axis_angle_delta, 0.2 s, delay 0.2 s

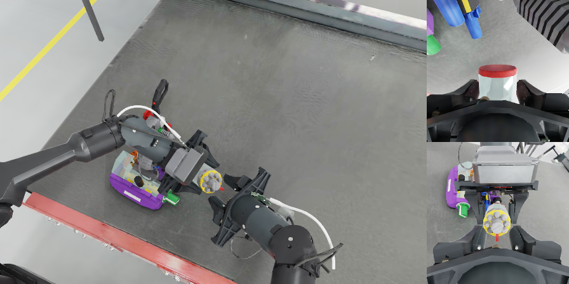R 345 -137 168, 46 65 -60, 89 -28 37, 32. L 389 -77 101, 11 -66 -74, 89 -26 37, 52. Camera 131 -195 760, 46 17 -87, 35 -94 0

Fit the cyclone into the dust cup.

right position: -0.5 -0.3 -0.1; rotation: 0.13 0.88 -0.45 1.1; gripper: 3.3
left position: 0.1 0.1 -0.2; rotation: 0.87 0.38 0.30 0.6; gripper: 1.1
